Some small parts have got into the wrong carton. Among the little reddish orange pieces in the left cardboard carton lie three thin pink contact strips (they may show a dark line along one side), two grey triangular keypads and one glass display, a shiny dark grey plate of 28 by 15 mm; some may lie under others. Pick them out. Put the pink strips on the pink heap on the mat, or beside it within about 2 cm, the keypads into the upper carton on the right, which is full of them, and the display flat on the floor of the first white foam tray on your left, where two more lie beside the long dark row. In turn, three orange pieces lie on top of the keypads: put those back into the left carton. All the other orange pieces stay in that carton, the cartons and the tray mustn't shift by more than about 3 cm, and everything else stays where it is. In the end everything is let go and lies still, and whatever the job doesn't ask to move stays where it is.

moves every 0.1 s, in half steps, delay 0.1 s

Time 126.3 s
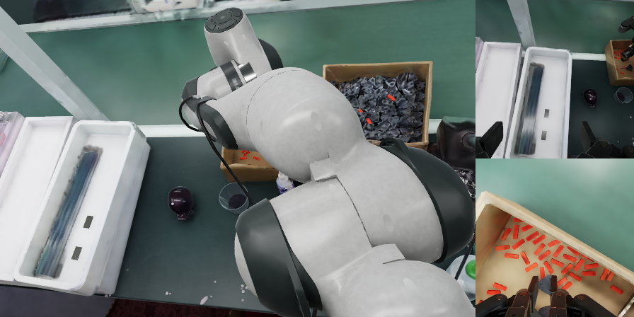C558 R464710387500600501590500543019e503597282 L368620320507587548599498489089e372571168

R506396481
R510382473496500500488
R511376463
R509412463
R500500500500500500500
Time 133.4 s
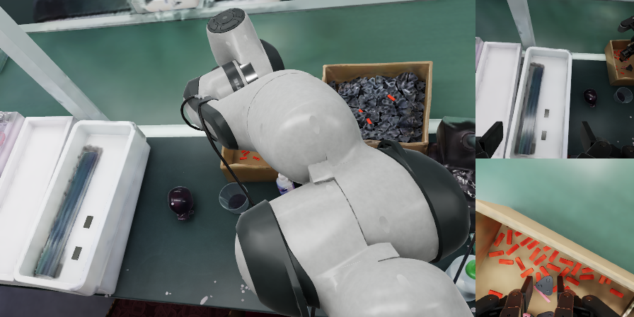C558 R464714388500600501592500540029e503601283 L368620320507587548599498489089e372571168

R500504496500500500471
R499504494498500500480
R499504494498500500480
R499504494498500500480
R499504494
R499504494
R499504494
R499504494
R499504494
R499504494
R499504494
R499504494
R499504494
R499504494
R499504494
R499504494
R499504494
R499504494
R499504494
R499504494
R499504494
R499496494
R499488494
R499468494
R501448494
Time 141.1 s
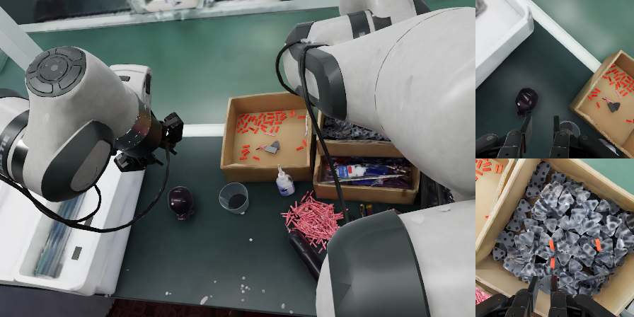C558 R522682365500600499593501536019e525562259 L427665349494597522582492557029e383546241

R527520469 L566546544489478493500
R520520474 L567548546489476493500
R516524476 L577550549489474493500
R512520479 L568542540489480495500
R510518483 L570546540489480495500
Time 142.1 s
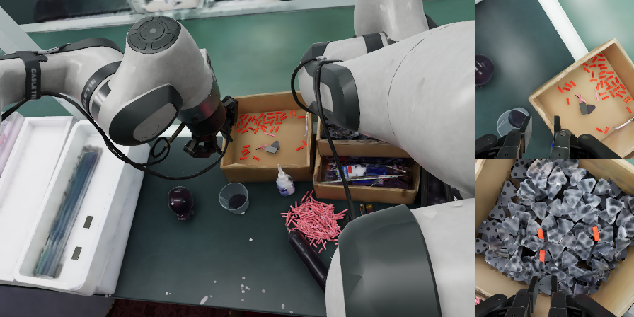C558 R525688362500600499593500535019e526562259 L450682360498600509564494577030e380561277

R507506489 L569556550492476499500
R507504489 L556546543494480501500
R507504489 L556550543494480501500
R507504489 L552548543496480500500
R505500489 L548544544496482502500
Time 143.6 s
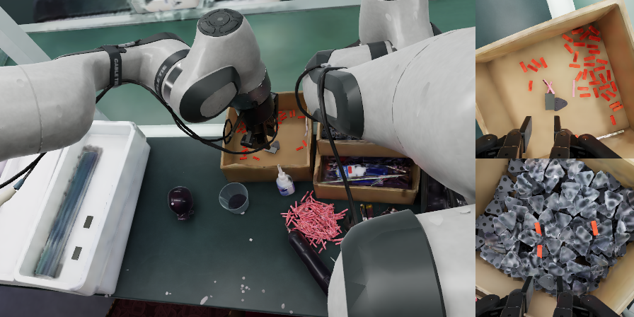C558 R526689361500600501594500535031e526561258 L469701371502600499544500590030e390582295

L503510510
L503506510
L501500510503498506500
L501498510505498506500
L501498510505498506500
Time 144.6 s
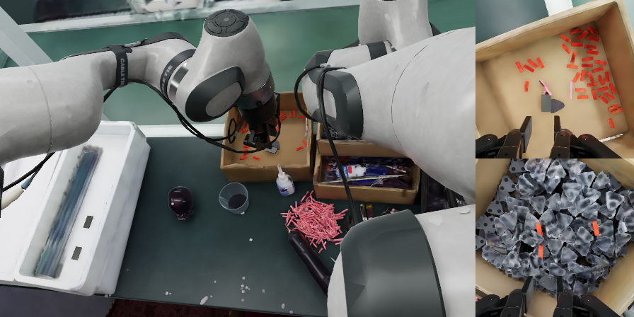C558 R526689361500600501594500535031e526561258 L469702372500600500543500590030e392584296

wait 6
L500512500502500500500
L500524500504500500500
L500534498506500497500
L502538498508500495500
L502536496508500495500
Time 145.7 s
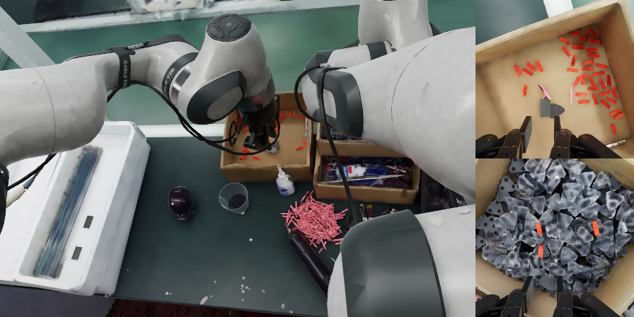C558 R526689361500600501594500535031e526561258 L469706372500600501543499590030e392585297

L500528496506498495500
L500520496506498495500
L500516496506500495500
L500518496506500495500
L499514494
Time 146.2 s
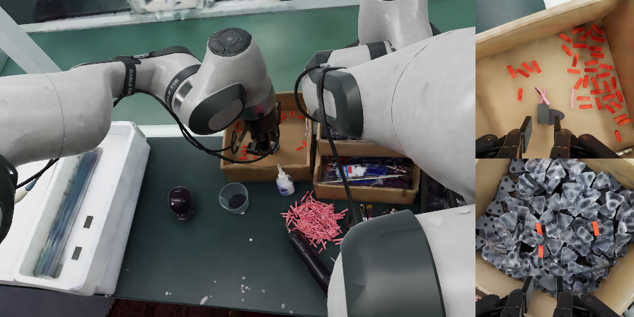C558 R526689361500600501594500535031e526561258 L469711373501600503543496590030e393587297

L499514494
L499512494
L502508496
L502506496
L502502496
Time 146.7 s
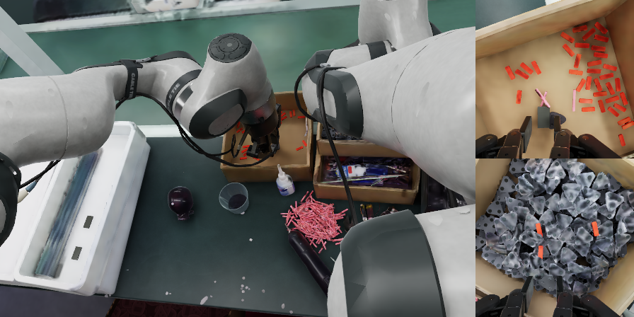C558 R526689361500600501594500535031e526561258 L468713372501600503543496590030e393587298

L502502496
hold
L500500496
L498498496
L496496496
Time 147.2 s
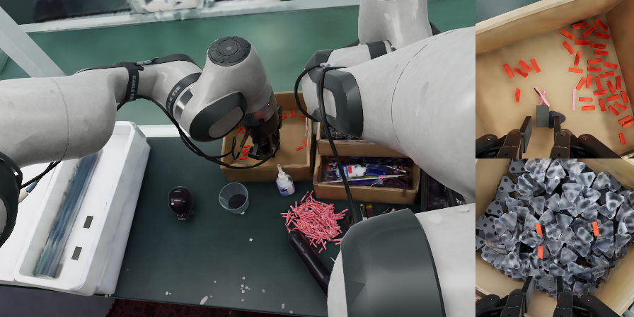C558 R526689361500600500594500535031e526561258 L469713372503600504543495590030e393587298

L496494498
L496494498
L496492498
L496492498
L496494498
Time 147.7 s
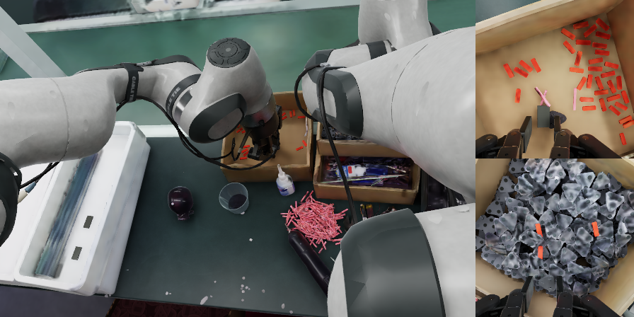C558 R526689361500600501594500535031e526561258 L469713372503600505543494590030e393587297

L498498498
hold
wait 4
L502506504
L503510508
L503512510
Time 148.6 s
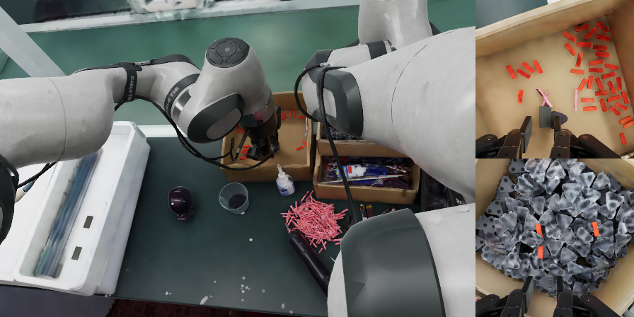C558 R526689361500600501594500535031e526561258 L468713372502600505543494590030e393586297

L505514508
L509516507
L511518507
L511520507
L511522507
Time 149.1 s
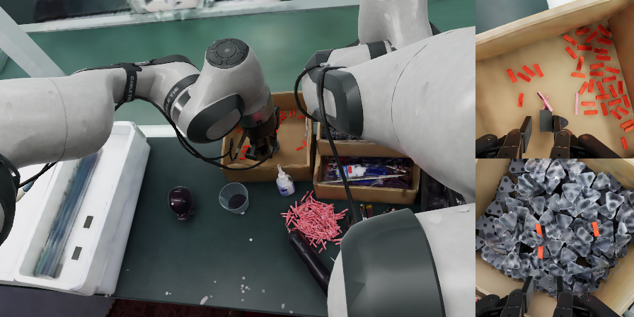C558 R526689361500600501594500535031e526561258 L467713372501600505543495590030e393586297

L511522507
L513520507
L513518507
L513516505
L513514505
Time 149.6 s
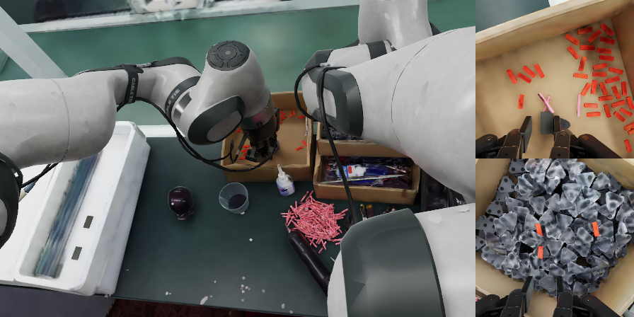C558 R526689361500600501594500535031e526561258 L467715372501600505543495590030e393587297

L511514507
L511512507
L511512507
L511512507
L511512507
L509512505
L508512503
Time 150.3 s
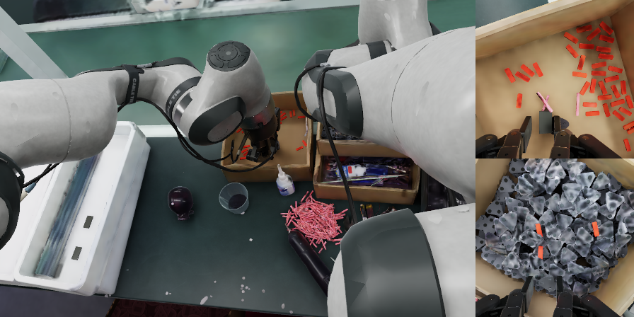C558 R526689361500600501594500535031e526561258 L468715372502600505543495590030e393587297

L506512503
L506512501
L506512501
L504512502
L504510502
L504510502
L504510502
L504510502
L504510500
L504510500
L504508500
L504504500
L504504500498500500470
L504504500498500500470
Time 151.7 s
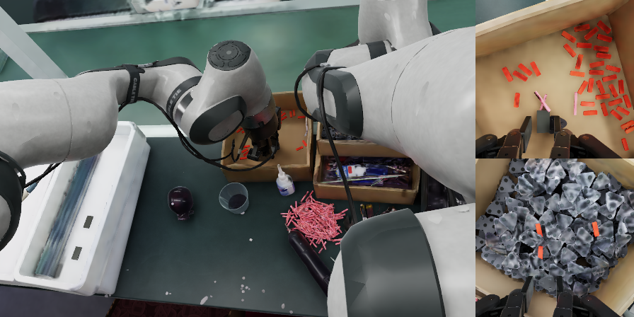C558 R526689361500600500594500535031e526561258 L468715373502600505543494590027e394588298

L504506500498500500474
L500506496498500500484
L497506494498500500486
L497506494498500500486
L497506494498500500486
L497506494
L497506494
L497506494
L497506494
L497506494
L497506494
L497506494
L497506494
L497506494
L497506494
L497506494
L497506494
L497506494
L497506494
L497506494
L497506494
L497506494
L499500494
L501496492
L505484491
L507472489
L509452489496500502490
L511432487
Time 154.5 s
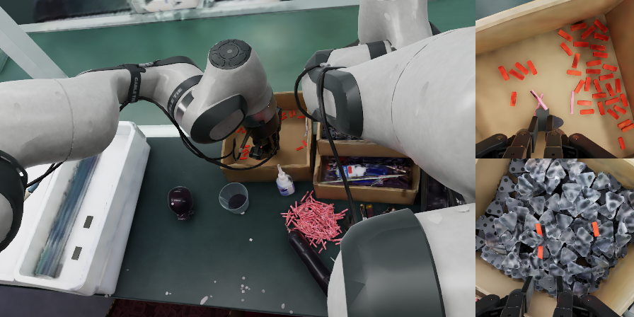C558 R526689361500600500594500535031e526561258 L469715373503600506542494590014e394587297

L511406487494500503490
L505384487492500505490
L497362490492502505490
L493348491492504505490
L491376489492504505490
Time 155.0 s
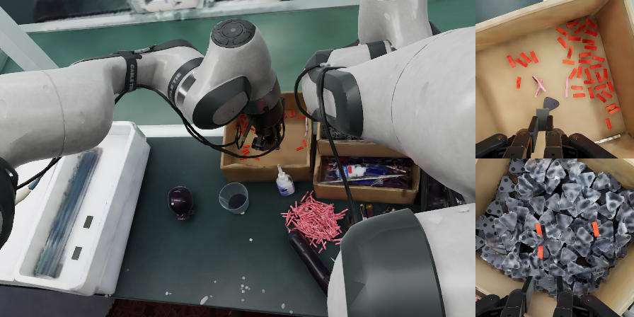C558 R526689361500600500594500535031e526561258 L472702373501600502541497591014e394584295

L489412487494504503490
L489446485496504502490
L490466483496504500490
L492472483496504500490
L492472483496506500490
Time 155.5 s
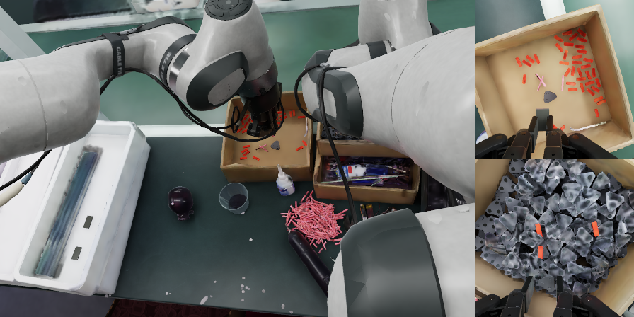C558 R526689361500600500594500535031e526561258 L472694373500600501541499591014e394580293

L491472487
L491474491
L491482493
L493492493
L493500495
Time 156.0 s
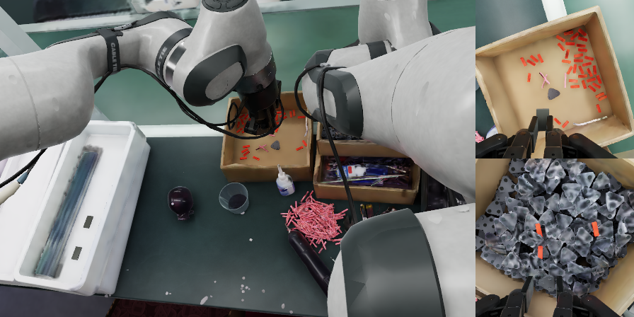C558 R526689361500600500594500535031e526561258 L471690372500600500543500590014e394578292

L496506496
L500506500
L502504504
L507500505
L507500505
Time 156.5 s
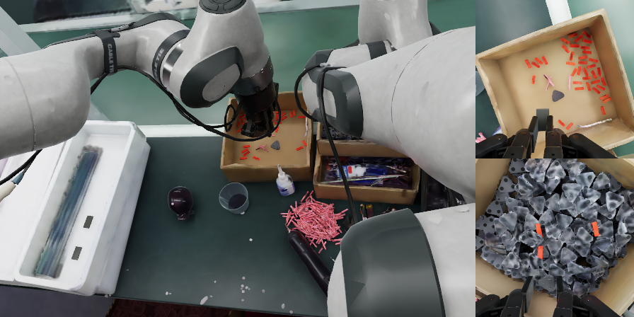C558 R526689361500600500594500535031e526561258 L470690371499600500543501590014e393578291

L507500505
L507500505
L505502506
L504502504
L502502504
L502502504
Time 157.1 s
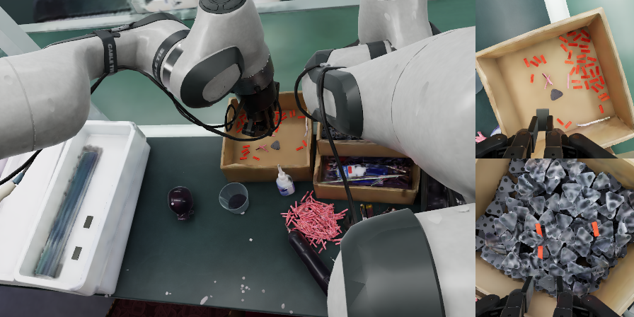C558 R526689361500600500594500535031e526561258 L471690371500600500543500590014e393577291

hold
R498484504500500500493 L492486501500506500490
R495470509500500500493 L484468498500512500490
R486468523500500500488 L457458492500520500490
R477472536500498500493 L430450482500526500490
R476482540500498500495 L419454475498526502490
R479502536 L406462465500526504490
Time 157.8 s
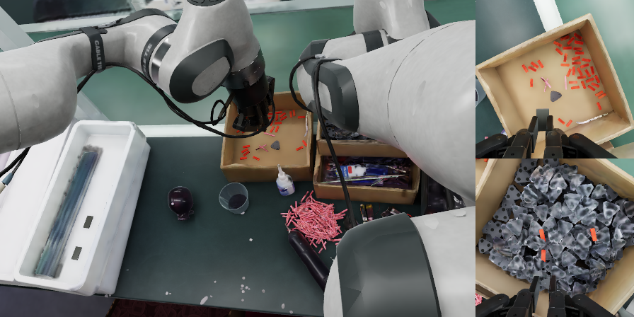C558 R524684364500600501593500537017e525561258 L465685372502600500553499585014e389574289

R485520532 L402468459500528504490
R489534529 L397472455500532504490
R492532525 L420480461500524504490
R496528524 L418480462502524504490
R496522522 L416482460502526502490
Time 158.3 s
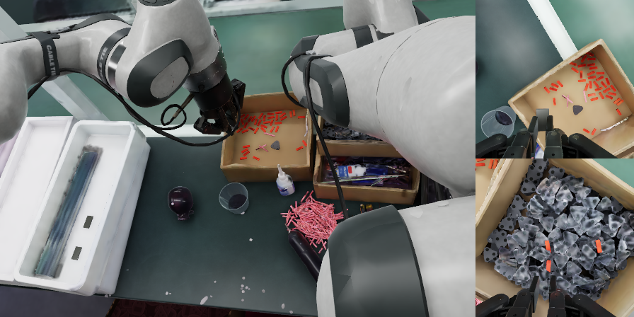C558 R522686366500600500593500537017e524563260 L449681368501600499568500573014e381565282

R498520520 L406482459502530502490
R498516518 L422484465502524502490
R498514518 L416482466502524504490
R498512520 L416482462502526504490
R498510520 L408480460502530502490
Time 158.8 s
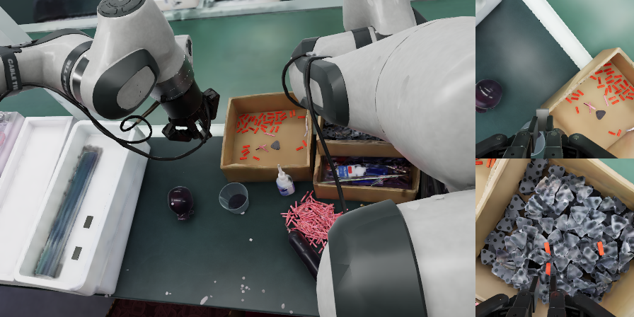C558 R522687366500600500593500537017e524564261 L436679365501600499578500563014e376559276

R498510518 L426482465502522502490
R497508514 L420482465504524502490
R497506508 L418482464504526504490
R496502504 L410480462504530504490
L427482467502522504490
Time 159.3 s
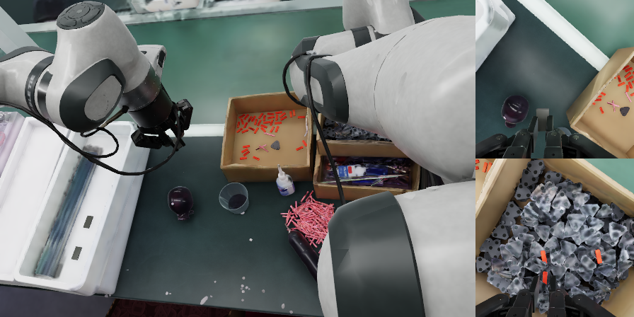C558 R522689369500600500593500536017e525565263 L422678361501600499587499549014e373554268

R498496498 L425480467502524504490
R500496498 L421480467502526502490
R502498496 L412480464504530502490
R502498496 L429484471504524502490
R502498496 L425484469504524504490
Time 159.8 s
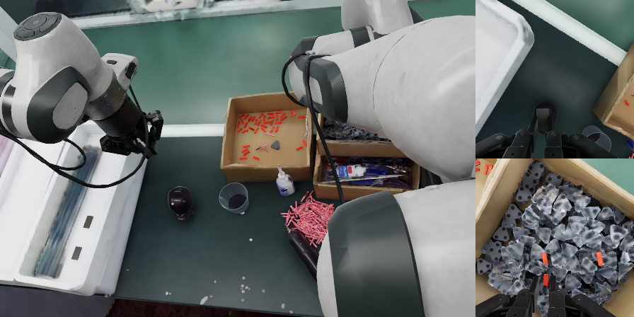C558 R521689369500600500593500537017e525565263 L407675357502600499594499534014e373550260

R502498496 L421484467502526504490
R502498496 L410482464502530504490
R502498496 L427484471502522504490
R502498496 L423490471504524504490
R502498496 L421494469504526504490
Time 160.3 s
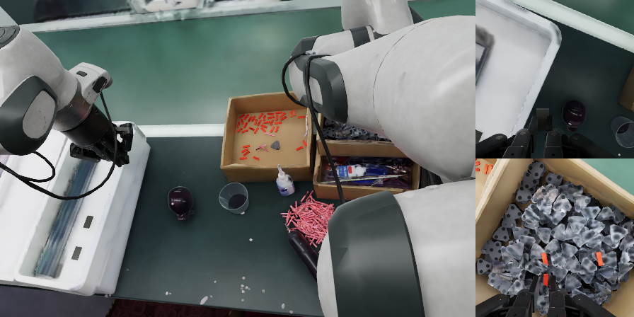C558 R521689369500600500593500537017e525565263 L394674354501600499598499519014e373548253

R502498496 L410500466502530502490
R500498496 L429498473502522502490
R500498496 L429510475502524502490
R500498496 L431524474502526502490
R500498496 L431532472502528502490
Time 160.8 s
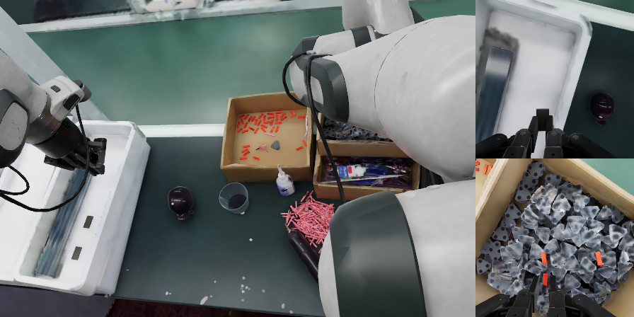C558 R522689369500600501593500536017e525565263 L380676350501600499600499503014e373547249

R500498496 L441546475502526502490
R500498496 L456550480500524502490
L471550487500522502490
L481542492500518502490
L486540497500516502490
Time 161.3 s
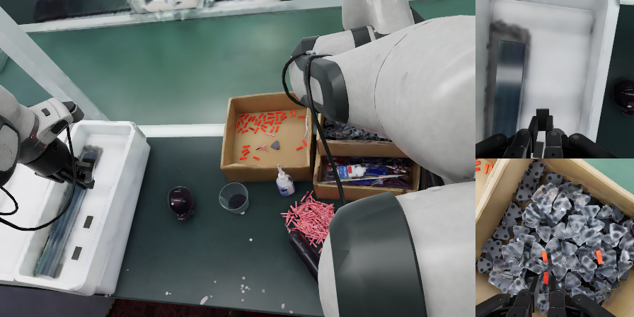C558 R521688368500600500593500536017e525565263 L372684347502600500599498490014e371547250

L488536499498514504490
L488534499498512504490
L490530501498510504490
L492530501500508502490
L492522501500506502490
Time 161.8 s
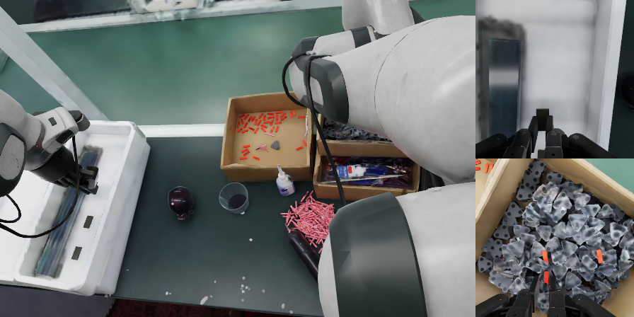C558 R521688368500600500593500536017e525565263 L371688347501600500599499484014e369548254

L492522499500506502490
L492522499
L492520499
L494516499
L494512499
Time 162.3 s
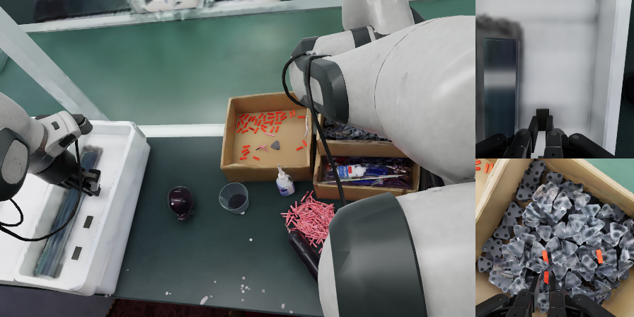C558 R521688368500600500593500536017e525565263 L371691347502600500599498483014e368549255

L494510501
L494508501
L496506500498502504514
L498504500498500502512
L502502502500498502512
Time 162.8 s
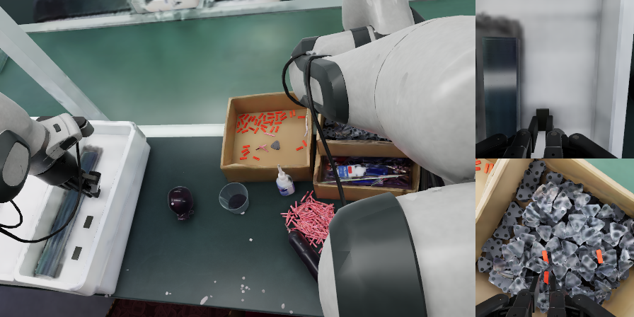C558 R521688368500600500593500536017e525565263 L370692346500600500598500481023e367549256

hold
L504498502
L504498502
hold
hold
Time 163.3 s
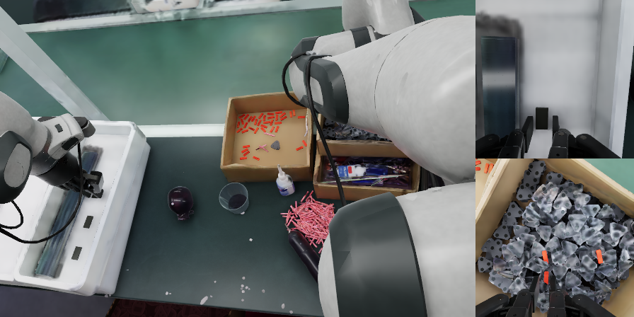C558 R521688368500600500593500536017e525565263 L370692346500600500598500482027e367549256

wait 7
R500504502 L500480498
R500506504 L500462498
R501508506 L499434492498500500507
R501510506 L500410484498500498507
R501510506 L502414482498502498505
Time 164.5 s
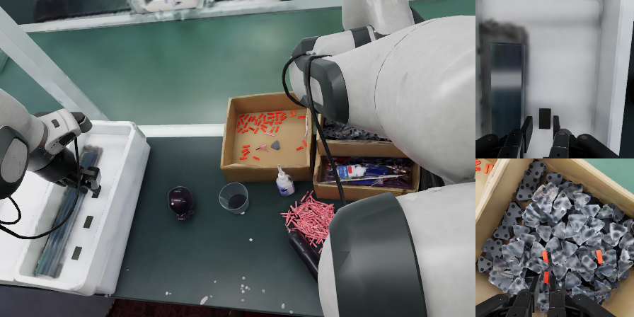C558 R521688368500600501593500536017e525565263 L369687348499600501599501483034e369548253

R501512506 L503412472498504498507
R501512506 L505420465498504498507
R501514506 L504428461498504496506
R501514506 L505438463
R501512506 L505460467
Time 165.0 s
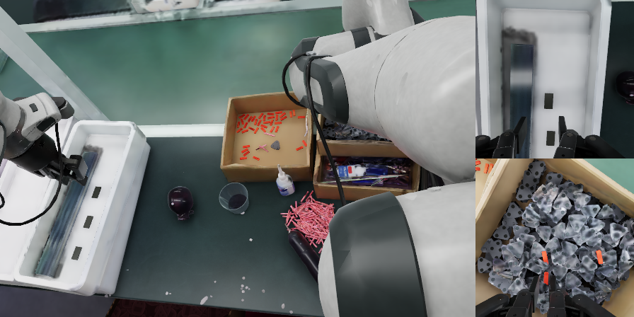C558 R521689368500600501593500536017e525565263 L369673346498600501599502483041e375546243

R501512506 L505470465
R501510506 L505478465498504496500
R501510506 L505480463495504494500
R501506506 L505480465497504494500
R501502506 L505480465497504494500
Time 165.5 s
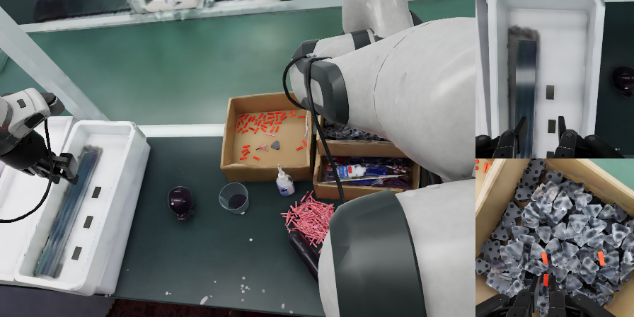C558 R521690368500600500593500536017e525566263 L368668344498600501599502483040e378545238

R501500506 L507480467498504496500
R500500504 L507480467
L509484469497504494500
L509490471497502494500
L508496473497502494500
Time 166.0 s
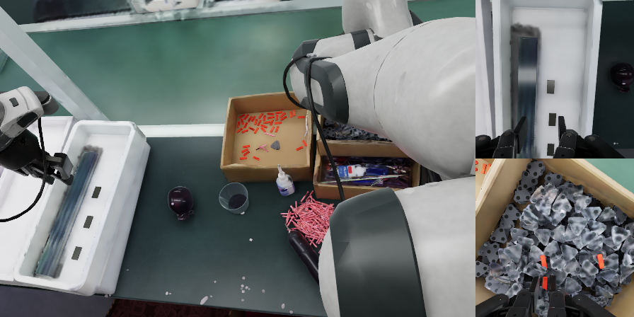C558 R521690369500600501593500537017e525566264 L368665342498600501599502483040e380545235

L508498475497504494500
L508500477497504494500
L510500479497504494500
L506500481
L503498488
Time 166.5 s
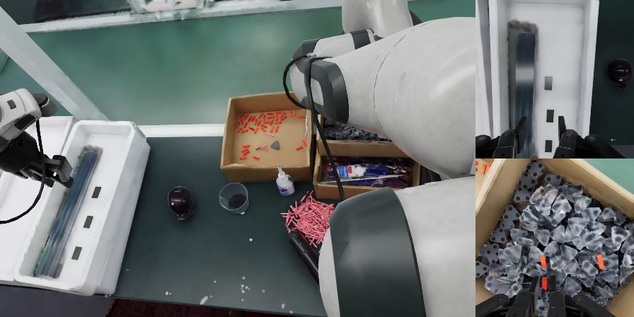C558 R521690369500600501593500537017e525566264 L369665340500600500598500483040e380545233

L501498494
hold
hold
hold
hold
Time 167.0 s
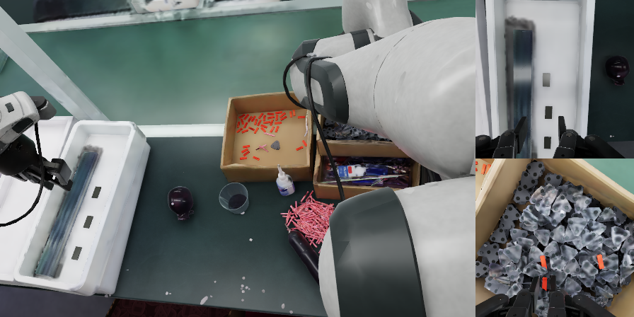C558 R521690369500600501593500537017e525566264 L369664339500600500598500482040e381545232

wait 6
R500500500500500500483
R500498500500500500483
R500500500500500500487
hold
hold
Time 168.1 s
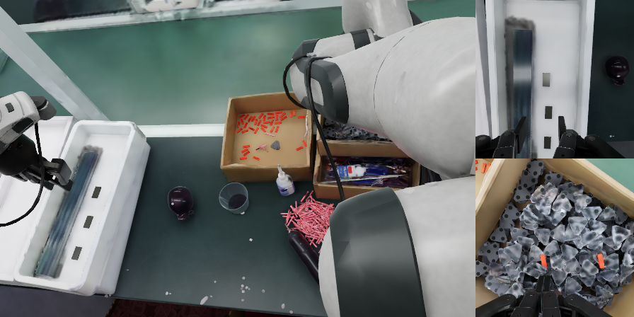C558 R521690369500600500593500537004e525566264 L369665339500600500598500482040e381545232

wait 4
L500498504
R500490500
R500482500
R500462500
R500442498
R500416496
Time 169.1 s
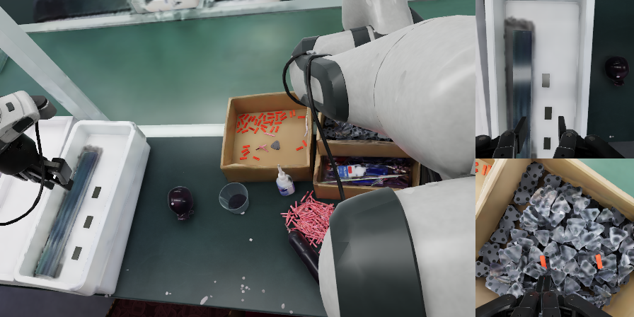C558 R522688370500600500593500537004e525565263 L369665339500600500598500482040e381545232

R499398492
R499418490
R497446490
R497474488
R495494488
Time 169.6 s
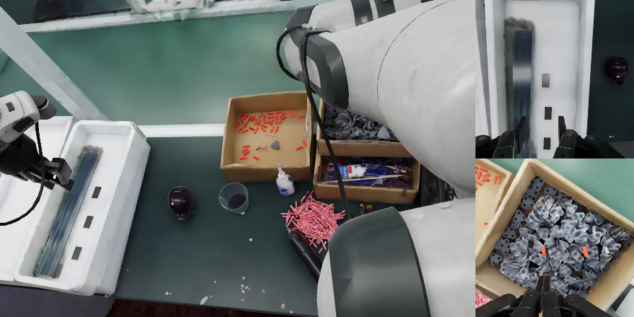C558 R522675370501600501593499536004e524562259 L369665339500600500598500482040e381545232

R495500490
R495498490
R495498492
R495498492
R495498492
R495498492
R495496494
R496494496
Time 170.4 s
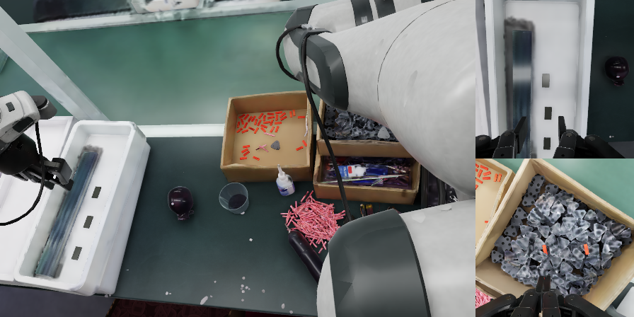C558 R522676369501600500593499536004e524562259 L369665339500600500598500482040e381545232

R496496498
hold
hold
hold
R502502504
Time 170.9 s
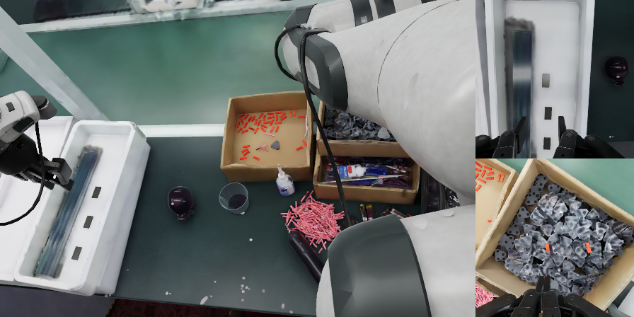C558 R521675368500600500593500536004e524561258 L369665339500600500598500482040e381545232

R502502504
R502502504
R502502504
R502502504
R502502504
R484492503500504500496
R466484501500508500496
R438484498500512500496
R413484496500518500496
R405488495500520498496
R401492491498522498496
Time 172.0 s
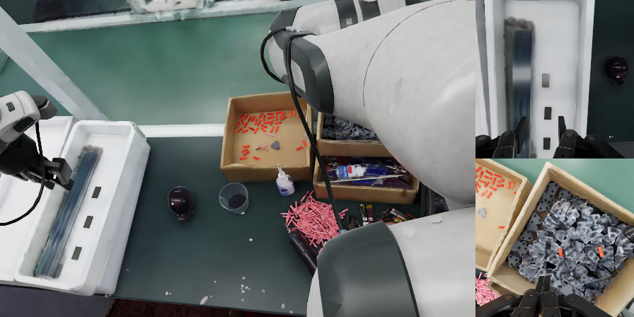C558 R511674369499600501595501532004e522561258 L369665339500600500598500482040e381545232

R403498491498522498496
R405500491498524498496
R427500495498520496496
R427510497498520496496
R426520499498522496496
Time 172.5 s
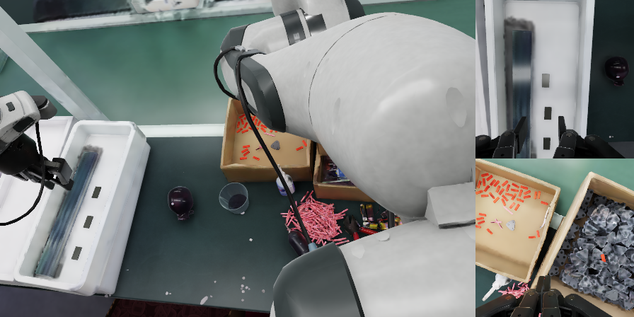C558 R494674366498600501597502523004e517561257 L369665339500600500598500482040e381545232

R418530500498524496496
R430530503500520496496
R434546508500520496496
R441560512500520496496
R441574514500522496496
